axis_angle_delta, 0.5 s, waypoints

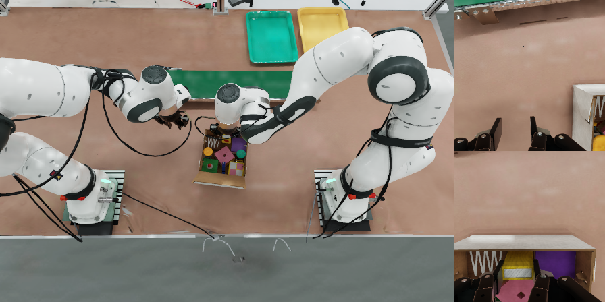R 195 -30 92, 1 0 -100, -13 -99 0, 39. L 224 184 136, -1 0 -100, -13 -99 0, 39. Camera -224 -12 1124, 33 -2 -95, -1 -100 1

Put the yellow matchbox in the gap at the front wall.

right position: -0.4 0.0 -2.6; rotation: 0.12 0.97 0.21 0.9
left position: -0.1 0.1 0.1; rotation: -0.40 -0.85 0.35 0.3; gripper: 3.9
